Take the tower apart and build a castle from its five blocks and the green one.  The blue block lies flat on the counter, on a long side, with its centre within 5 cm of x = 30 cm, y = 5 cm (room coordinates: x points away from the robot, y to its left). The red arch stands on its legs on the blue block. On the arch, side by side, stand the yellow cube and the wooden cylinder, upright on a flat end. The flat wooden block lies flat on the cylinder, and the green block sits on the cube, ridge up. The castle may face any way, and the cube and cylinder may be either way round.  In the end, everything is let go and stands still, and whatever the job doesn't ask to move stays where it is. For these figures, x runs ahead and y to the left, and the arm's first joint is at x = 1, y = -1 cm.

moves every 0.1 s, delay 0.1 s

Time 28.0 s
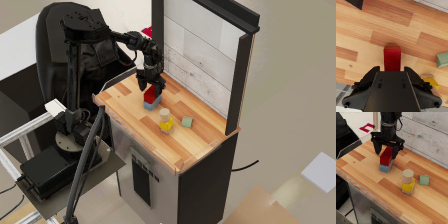C548 R491735479499600498414500551045

R513478474
R517489459501504500500
R517495451500505500500
R516497455500506500500
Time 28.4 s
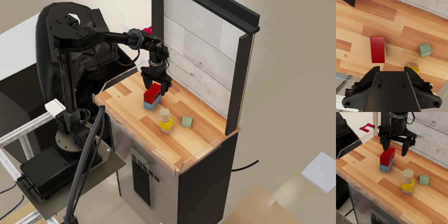C548 R497728466500600500415500552045

R516497461501505500500
R510503475501504500500
R505508487500504500500
R501509497
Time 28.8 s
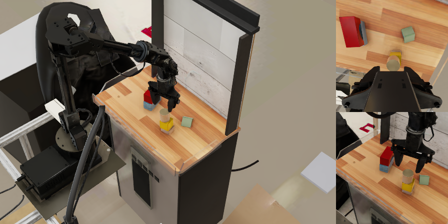C548 R502728455501600500417501556045

R499509499
R499505500
R499503500
hold
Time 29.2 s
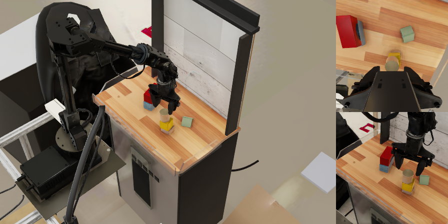C548 R502730455501600500417501556045

hold
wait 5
R500505500
R500511499
R500516498
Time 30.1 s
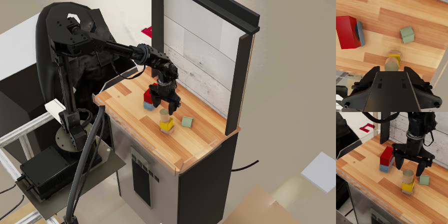C548 R502732455502600501417501556045

R498519498
R498515499
R498510499
R499506499500500500474
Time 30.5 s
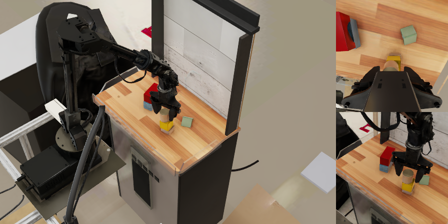C548 R502737455502600500417502556045

R499503499500500500474
R498501500500501501486
R498502500500501501492
R499492499500500501492
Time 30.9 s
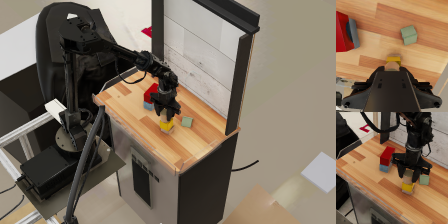C548 R502737455502600500417502556029

R499483499500501501492
R498476508
R497472517501499499490
R493481535
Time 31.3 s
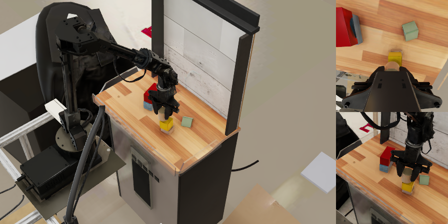C548 R501732455499600499417500556029

R487492549501497499490
R483497555500494500490
R481500556499494501490
R483501546499495501490
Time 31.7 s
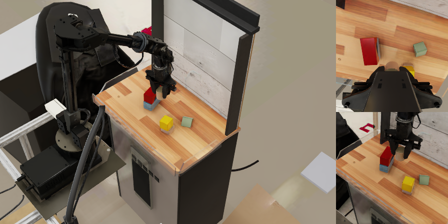C548 R498729474502600501416501555029

R485502537499495501490
R490501520
R494500509
R496504503
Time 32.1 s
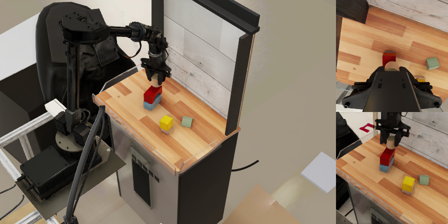C548 R495729483502600500414501550029

R497508502
R496510502
R497509503
R497505503
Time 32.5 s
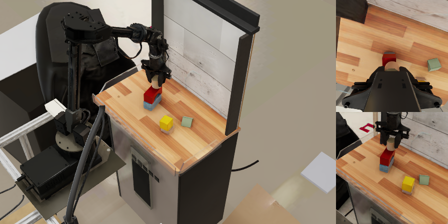C548 R496732483502600500414502550029

R497502502
R497500502
R497501502
R496500502
R496500502
R497500502
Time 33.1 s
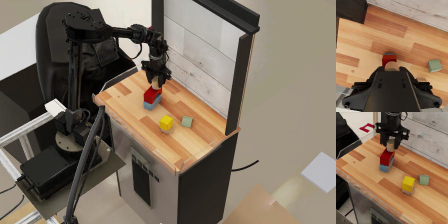C548 R495733483502600500414501551029

R498500502
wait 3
R499501501
R500504501
R500504501
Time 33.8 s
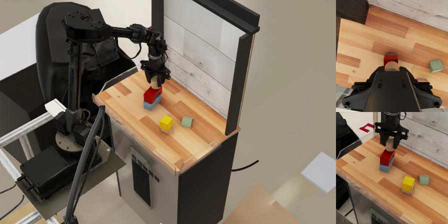C548 R495733484502600500414502550029

R499504500
R499502500500500500518
R499501499500501500518
R500492500500500501512
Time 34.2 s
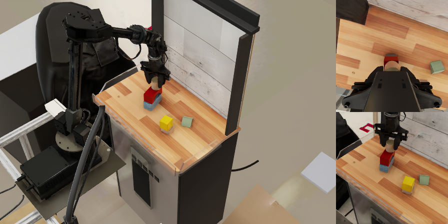C548 R495734484502600500414502551039

R499482500
R501470495
R504461492
R509471477
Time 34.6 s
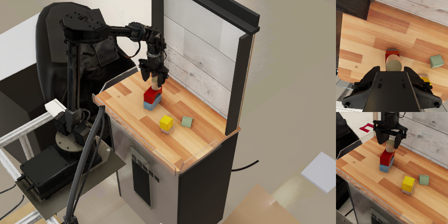C548 R493727482499600498414500551045

R514485462
R518504448
R520518442500501499500
R519524447
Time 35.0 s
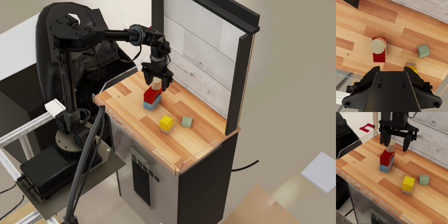C548 R498727467500600499412500548045

R516526453500503499500
R510523470
R506520483
R503514492
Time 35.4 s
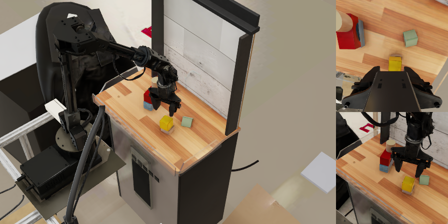C548 R503735456503600501413502550045

R502509494
R501504496
R501502496
R501501496
